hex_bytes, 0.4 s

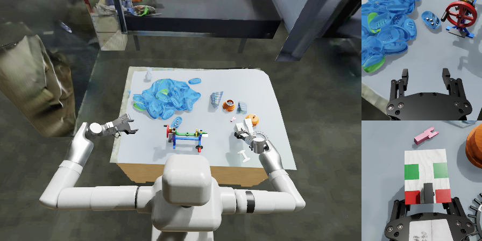R 424 1195 613, -13 71 70, 98 1 18, 48. L -280 1008 568, 62 61 50, 46 23 -86, 59. Camera 1243, 1 86 51, 100 -1 0

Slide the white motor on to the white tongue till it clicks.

80F7DB7F289C80076E78987B8268167FD7FA7FB2A8
